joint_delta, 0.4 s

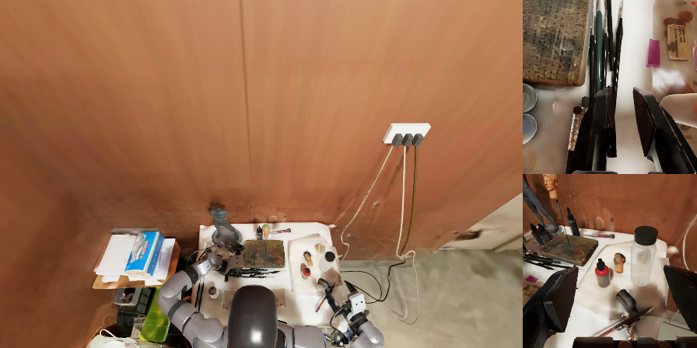R joints 15 -15 -70 -38 23 47 79, 171 -281 184, 90 37 -25, 37 -93 -6, 80. L joints -74 71 -87 -2 -52 15 -43, 258 85 56, -2 -64 -77, -99 -9 11, 18. Camera -54 -10 1087, 65 1 -76, 1 -100 0

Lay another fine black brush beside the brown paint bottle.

L508468491515524489506501
